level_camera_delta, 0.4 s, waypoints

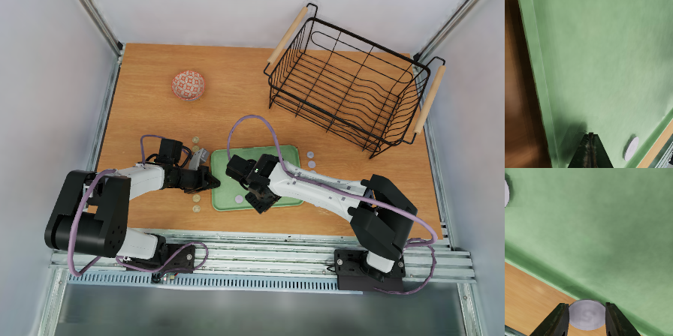R 53 781 150, 7 100 -5, 74 -2 67, 24. L -102 809 211, 74 68 5, 67 -74 3, 0. Camera 823, 1 95 31, 100 -1 0

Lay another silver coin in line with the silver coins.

R635478478504511506490 L494509496497499505500
